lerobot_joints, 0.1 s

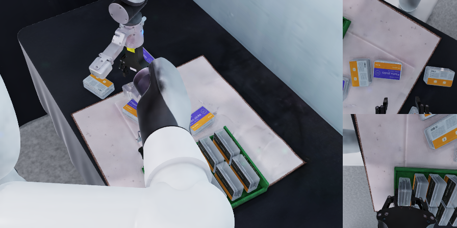R joints 94 31 -109 -103 43 66 42, 359 -85 92, 0 0 -100, 100 -1 0, 29. L joints -104 35 126 -89 -6 -9 -63, 432 190 96, 0 0 -100, -52 85 0, 69. Camera 141 -550 932, 30 54 -79, 88 -48 0
{"right_j1.pos": 93.7, "right_j2.pos": 31.3, "right_j3.pos": -108.7, "right_j4.pos": -102.5, "right_j5.pos": 43.2, "right_j6.pos": 65.7, "right_j7.pos": 41.9, "right_grip.pos": 42, "left_j1.pos": -104.3, "left_j2.pos": 35.4, "left_j3.pos": 125.6, "left_j4.pos": -89.0, "left_j5.pos": -5.7, "left_j6.pos": -9.0, "left_j7.pos": -62.6, "left_grip.pos": 99}

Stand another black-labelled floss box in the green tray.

{"right_j1.pos": 92.2, "right_j2.pos": 29.6, "right_j3.pos": -112.3, "right_j4.pos": -100.6, "right_j5.pos": 47.5, "right_j6.pos": 62.7, "right_j7.pos": 35.9, "right_grip.pos": 0, "left_j1.pos": -105.7, "left_j2.pos": 34.5, "left_j3.pos": 127.7, "left_j4.pos": -89.0, "left_j5.pos": -7.0, "left_j6.pos": -9.0, "left_j7.pos": -61.3, "left_grip.pos": 100}
